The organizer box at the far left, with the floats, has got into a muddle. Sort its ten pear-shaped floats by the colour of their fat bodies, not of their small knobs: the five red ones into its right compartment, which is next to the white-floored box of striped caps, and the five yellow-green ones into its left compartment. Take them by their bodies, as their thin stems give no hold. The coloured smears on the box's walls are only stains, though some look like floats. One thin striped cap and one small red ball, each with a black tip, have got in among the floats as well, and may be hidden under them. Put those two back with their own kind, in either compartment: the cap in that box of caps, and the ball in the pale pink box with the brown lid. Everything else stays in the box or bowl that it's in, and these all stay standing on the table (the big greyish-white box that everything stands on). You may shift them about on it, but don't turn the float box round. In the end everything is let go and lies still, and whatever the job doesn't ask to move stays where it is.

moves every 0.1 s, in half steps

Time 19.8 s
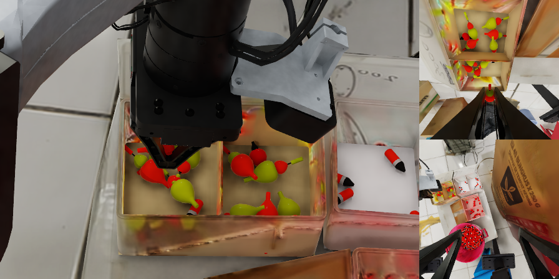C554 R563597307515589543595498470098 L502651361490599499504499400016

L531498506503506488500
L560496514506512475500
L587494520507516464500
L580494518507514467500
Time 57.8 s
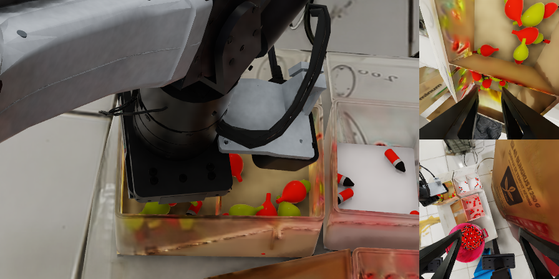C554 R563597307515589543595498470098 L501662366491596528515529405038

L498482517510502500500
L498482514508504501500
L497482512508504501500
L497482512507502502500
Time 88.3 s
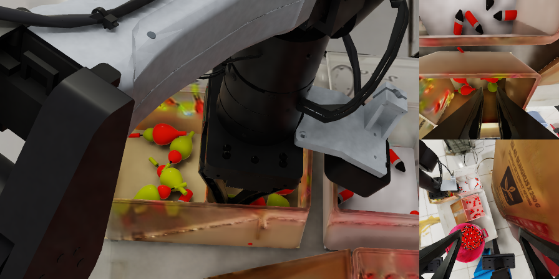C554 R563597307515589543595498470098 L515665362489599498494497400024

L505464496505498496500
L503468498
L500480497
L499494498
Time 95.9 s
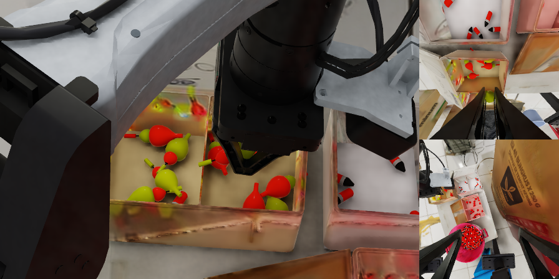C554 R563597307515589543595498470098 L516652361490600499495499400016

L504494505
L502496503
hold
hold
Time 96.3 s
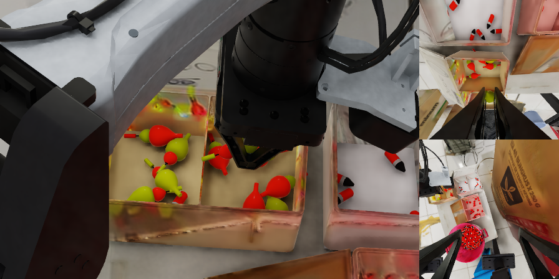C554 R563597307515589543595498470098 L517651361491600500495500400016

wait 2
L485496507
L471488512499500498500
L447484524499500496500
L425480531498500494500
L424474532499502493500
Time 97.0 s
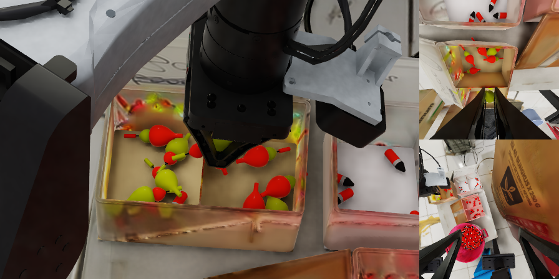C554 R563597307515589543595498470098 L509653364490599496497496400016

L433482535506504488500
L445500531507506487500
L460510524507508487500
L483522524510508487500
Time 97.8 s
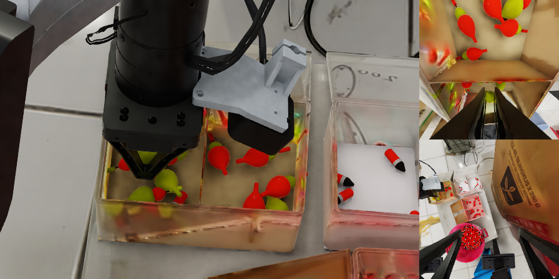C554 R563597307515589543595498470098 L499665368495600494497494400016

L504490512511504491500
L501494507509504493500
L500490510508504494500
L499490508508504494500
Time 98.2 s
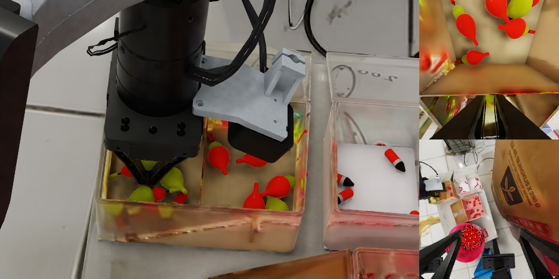C554 R563597307515589543595498470098 L499667368496600495496495400016

L499490508508504494500
L498492504506502495500
L498492504506502495500
L498490504506502495500
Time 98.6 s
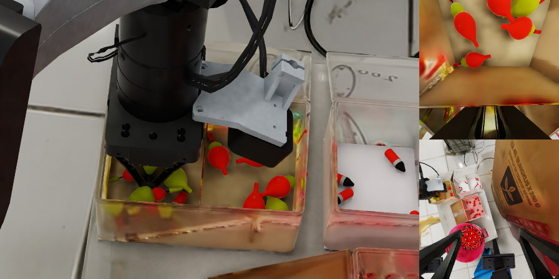C554 R563597307515589543595498470098 L499669368496600496496496400016

L498488504506502495514
L498486504505502496510
L498486504505502496506
L498484504505502496500
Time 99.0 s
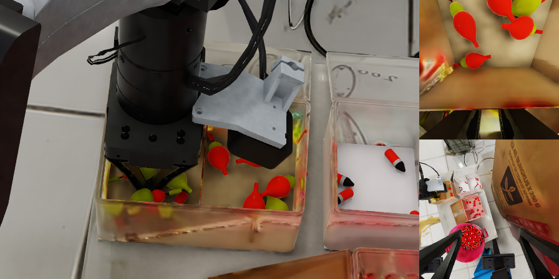C554 R563597307515589543595498470098 L499669368497600496496496400027

L498484504505502496500
L498484504505502496500
L498484504
L498486504
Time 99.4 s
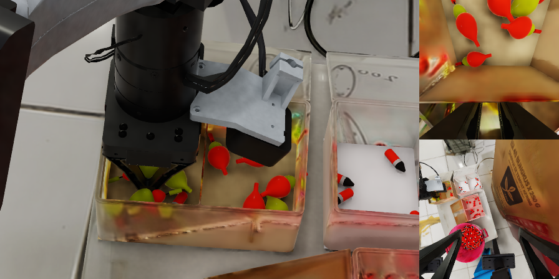C554 R563597307515589543595498470098 L499668369498600498495498400027

L498490501
hold
hold
hold
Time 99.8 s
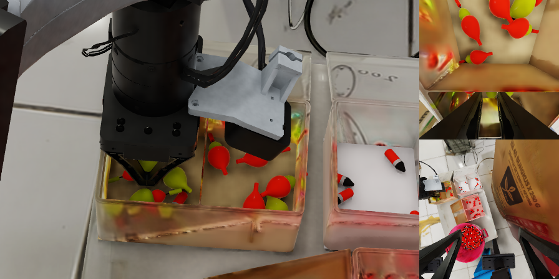C554 R563597307515589543595498470098 L499667369498600499495499400027

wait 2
L499482498
L499462498
L500432500
L501404502
L501400502508500497495
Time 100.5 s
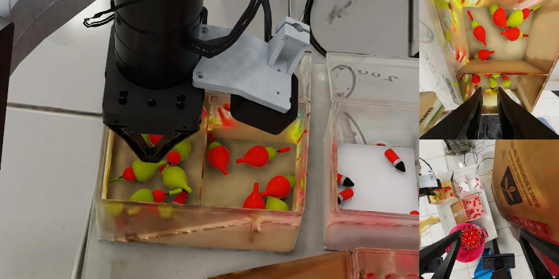C554 R563597307515589543595498470098 L500659371499600501495501400026

L497410492510500497495
L496460498522498495495
L500502513531498494500
L500528520529496495500
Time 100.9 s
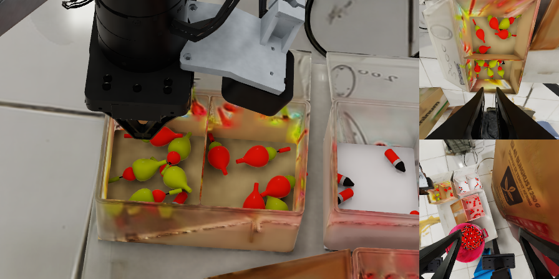C554 R563597307515589543595498470098 L498652367502600507495507400021

L509536541529496495500
L514528550528496493500
L513520546526496495500
L510510538523496494500
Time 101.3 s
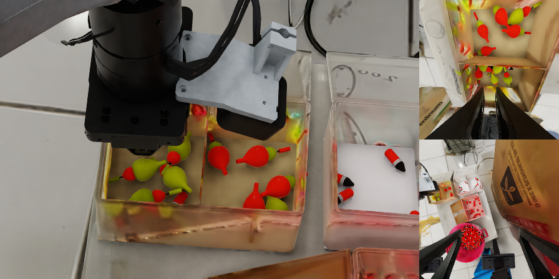C554 R563597307515589543595498470098 L498659370504599515496515401021

L509506534522496495500
L507498528518496496500
L507500525514496499500
L504502525510496500500
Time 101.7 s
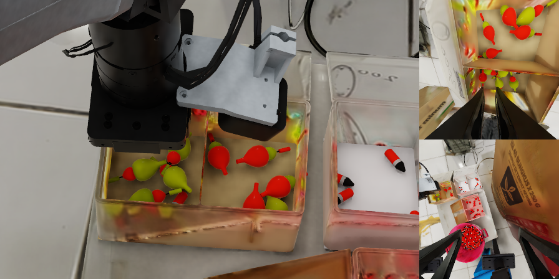C554 R563597307515589543595498470098 L499660372506598520496520402021

L503508523508496501500
L502510519507496502500
L502510516507498502500
L500512513
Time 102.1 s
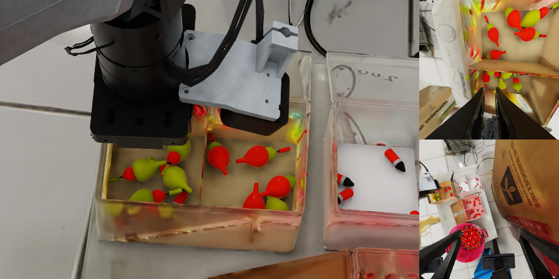C554 R563597307515589543595498470098 L499660373507597522496522403021

L499512511
L499510511
L500508510
L499508508
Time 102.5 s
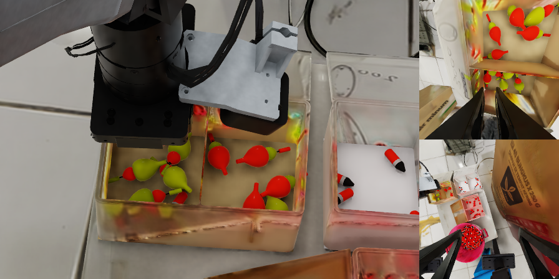C554 R563597307515589543595498470098 L499660374506597523497523403021

L499508506
L500510503
L500510500
L500510500
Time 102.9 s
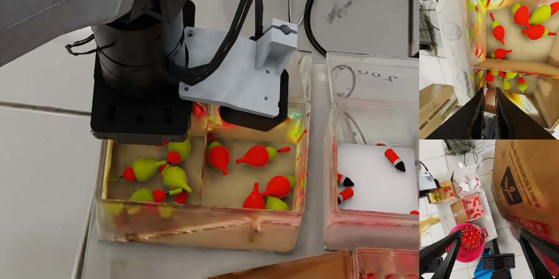C554 R563597307515589543595498470098 L499660375506597525497525403021

L502510499
L502510499
hold
hold
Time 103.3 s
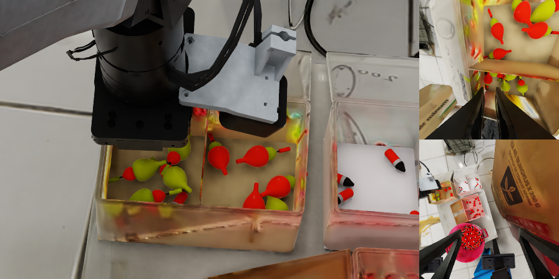C554 R563597307515589543595498470098 L499662375505597523497524403020

L503496500
L501496502
hold
L503496500
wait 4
L502502503
L504508505
L505510503
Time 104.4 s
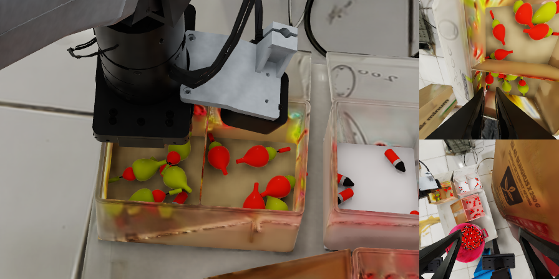C554 R563597307515589543595498470098 L499662375505597524497524403020

L504510502
L502506503
L502502503
L502502503
L501502502
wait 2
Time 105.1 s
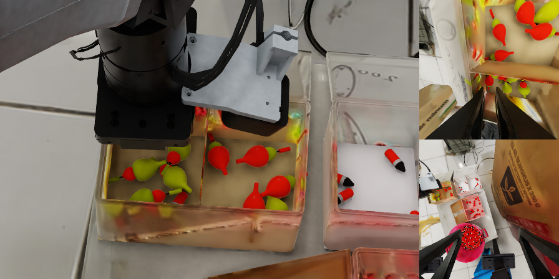C554 R563597307515589543595498470098 L499663375505597524497524403020

hold
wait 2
L501512502
L502520503
L501520502
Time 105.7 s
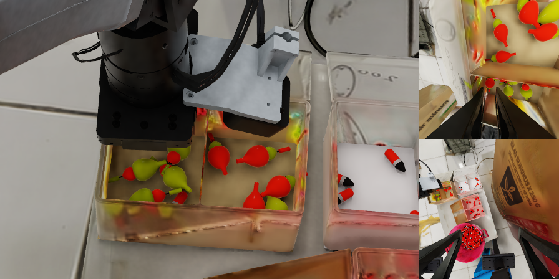C554 R563597307515589543595498470098 L500664376505597524497524403020

L501520502
L500518503
L500518503
L500522503
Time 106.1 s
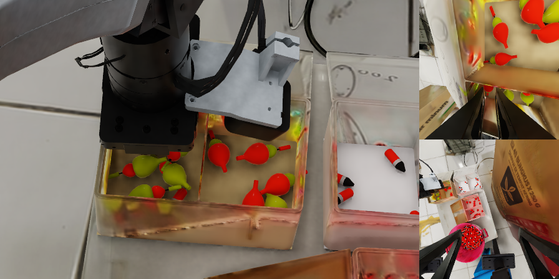C554 R563597307515589543595498470098 L500666377505597524497524403020

L498522501
L498520501
L497518500
L498518497
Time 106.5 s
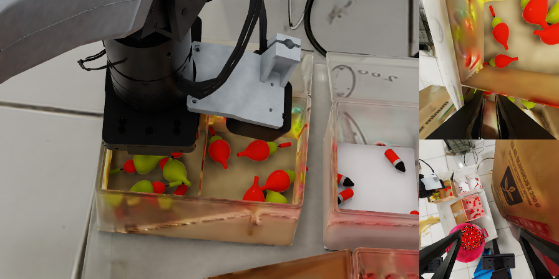C554 R563597307515589543595498470098 L501667378506597525497525403020

L496516495
L495516494
L495516494
L495516494496500501495
L495516494496500501495
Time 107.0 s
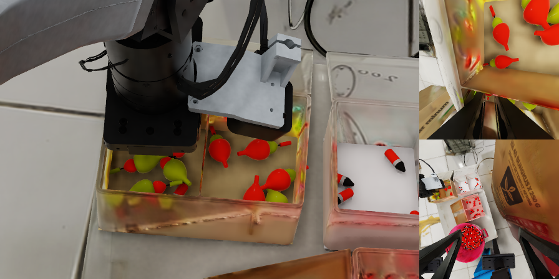C554 R563597307515589543595498470098 L501668378506597525497525403018

L494514492496500501493
L494510492496500501493
L494510492496500501493
L495510491496500501495
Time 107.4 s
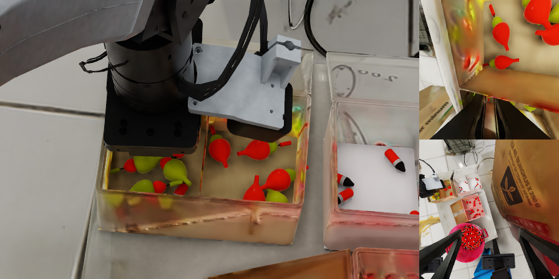C554 R563597307515589543595498470098 L501668378506597525497525403016

L495510491496500501506
L495510491
L495510491
L497510490
L497510490
L497510490
L495510491
L495510491
L495510491
L497510490
L497510490
L497510490
L495510491
L495510491
L496498488
L495486484
L493464478
L490444475
L488416469
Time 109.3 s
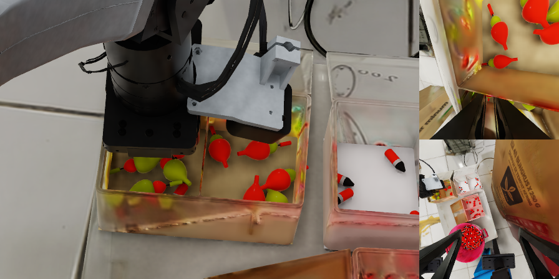C554 R563597307515589543595498470098 L500668377505597523497523403016

L487390464
L493378475
L500378487509500495500
L506400498511500494500
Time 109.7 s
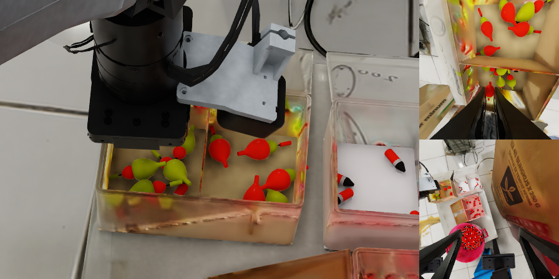C554 R563597307515589543595498470098 L498659373504598520497520402016

L506424498509500495500
L504438499508498497500
L507440502509498495500
L507440505511498494500
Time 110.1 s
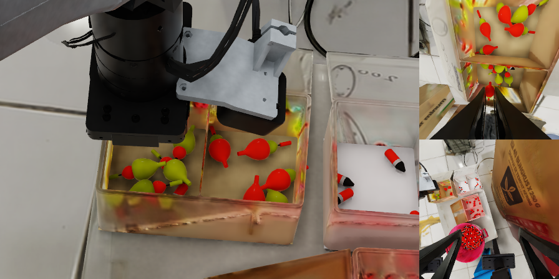C554 R563597307515589543595498470098 L498658372503598519497519402016

L508438507511500494500
L508442507511500494500
L506456508509500495500
L502480503
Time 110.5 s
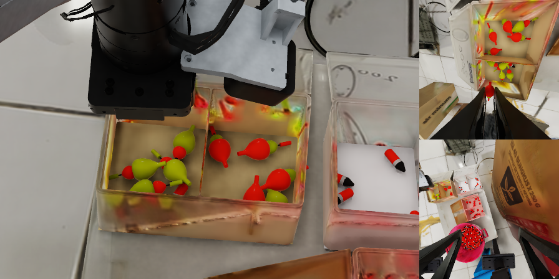C554 R563597307515589543595498470098 L499650373506597524498524403016

hold
L498512497
L499512498
L500512500
L500512500
L498510501
L498510501
L498510501
L498510501
L498510501
L518510496496492501500
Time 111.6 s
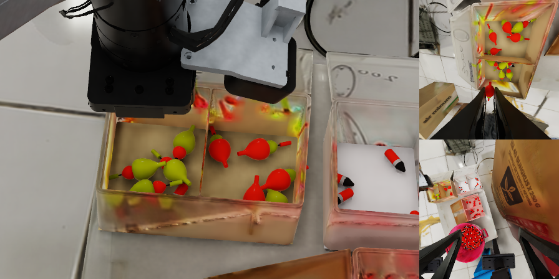C554 R563597307515589543595498470098 L499650372506597524498524403016

L535510493491484502500
L563512486488474504500
L578508479487466506500
L565506476485466507500
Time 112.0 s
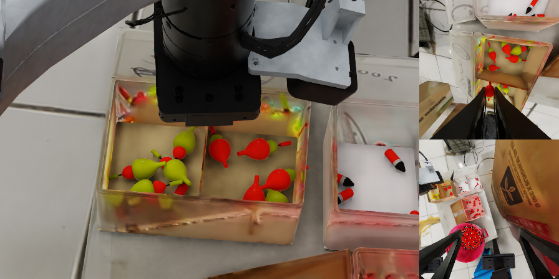C554 R563597307515589543595498470098 L511652372503598521506521402016

L549524474483462508500
L528536478482460509500
L520542480483462511500
L503542488487472510500
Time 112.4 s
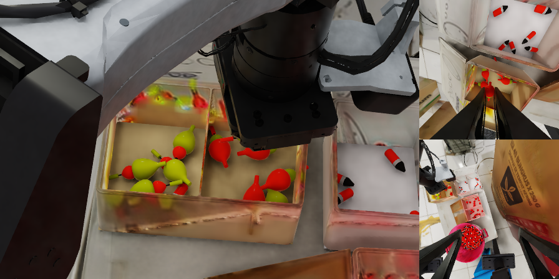C554 R563597307515589543595498470098 L519658370498599514522514403016

L493534491493482508500
L489524493497490505500
L490522497498494504500
L493522501
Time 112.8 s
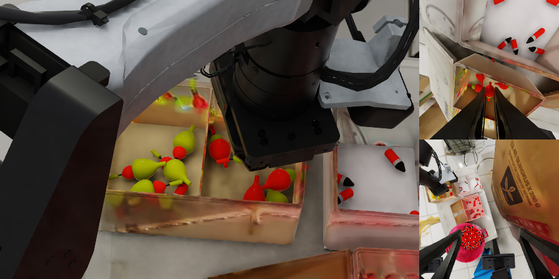C554 R563597307515589543595498470098 L519662369496599511527512404016

L494522502
L494526502
L494524502
L492524503
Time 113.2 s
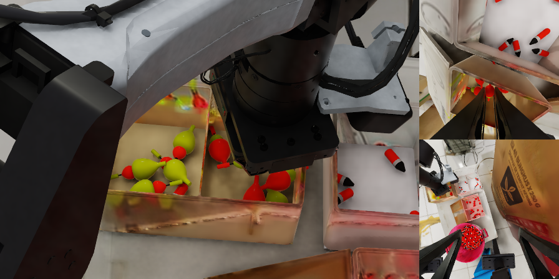C554 R563597307515589543595498470098 L519664369496599512527512404016

L491524502
L490522500498498504514
L490518500498498504510
L491512502498498504506
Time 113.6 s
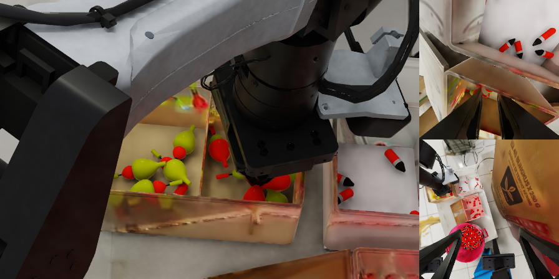C554 R563597307515589543595498470098 L519665369496599512527512405026

L490510500
L490510500
L494506502
L496504501
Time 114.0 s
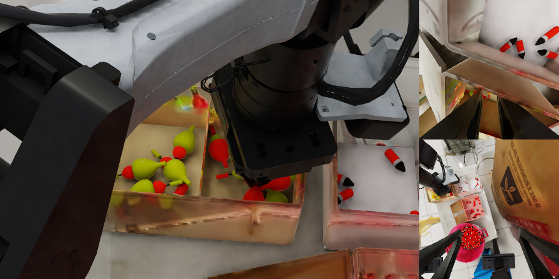C554 R563597307515589543595498470098 L519666369495599512527513405026

L497504500
L497504500
L499504498
hold
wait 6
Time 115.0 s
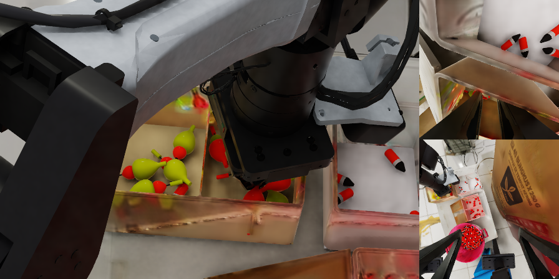C554 R563597307515589543595498470098 L518667369493599511527513405026

L503496500
L504490502
L504490502
L504470499
L505450496
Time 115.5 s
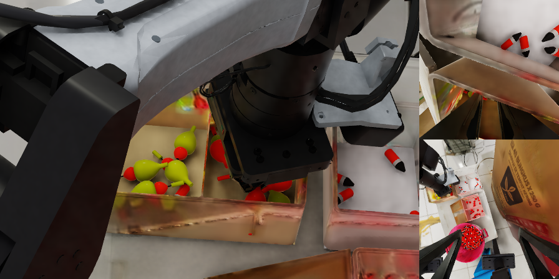C554 R563597307515589543595498470098 L518667369493599511527512405026

L500408490496506498500
L492376483489514499500
L462388474482520499495
L428428457474526505495
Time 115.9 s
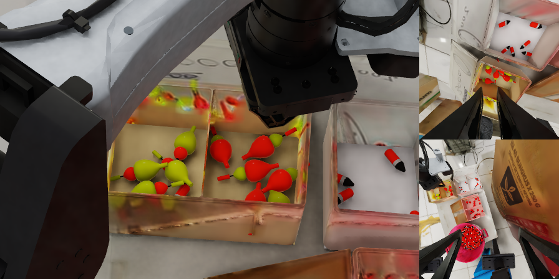C554 R563597307515589543595498470098 L519650371498599512523512403023

L397468446464528513495
L404488459471528508500
L428490470480528498500
L452496474487526493500
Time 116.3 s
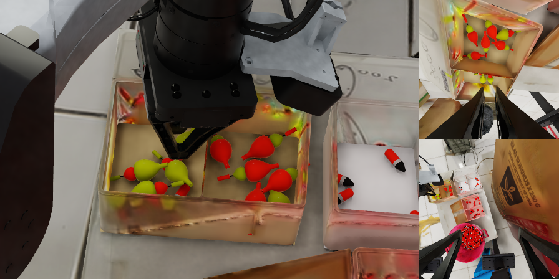C554 R563597307515589543595498470098 L503654365490599493515495401020

L477492490497522490500
L496496498501518489500
L503496500504516489500
L504492502504512489500
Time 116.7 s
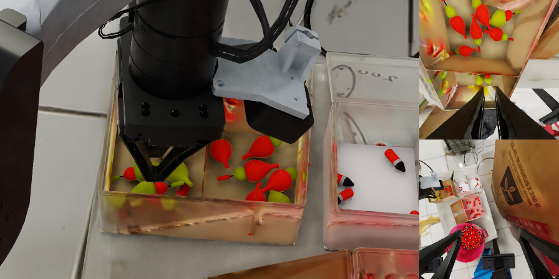C554 R563597307515589543595498470098 L500660364491599489508490401020

L504488502504510489500
L504484502504510489500
L503480500504508492500
L501480502504506492500
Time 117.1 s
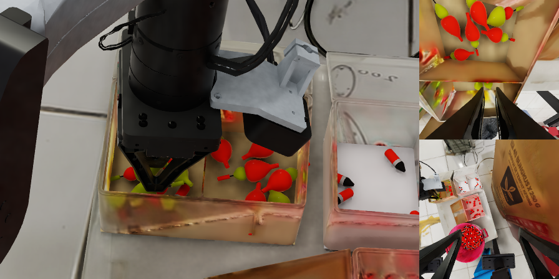C554 R563597307515589543595498470098 L500662364492599489505490401020

L501482502505504493500
L502486499505504493500
L500486497505504493500
L500478500505504493500
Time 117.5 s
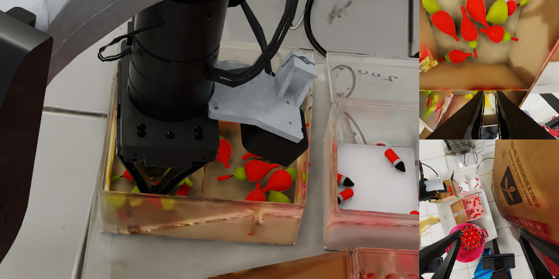C554 R563597307515589543595498470098 L500665363492599489505489401020

L502468503507504492500
L504464505507504492500
L502464503507504492500
L501464502505504493500
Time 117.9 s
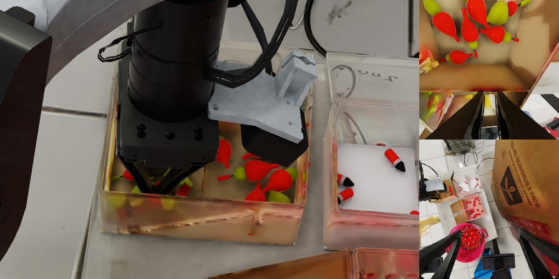C554 R563597307515589543595498470098 L500664364493599490504490401020

L501468502505502493500
L502480499
L499494496
L498506494
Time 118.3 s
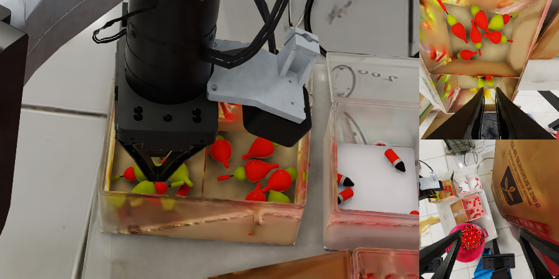C554 R563597307515589543595498470098 L501660364496600493503493400020

L498508494
L499506498
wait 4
L497508500
L494514499
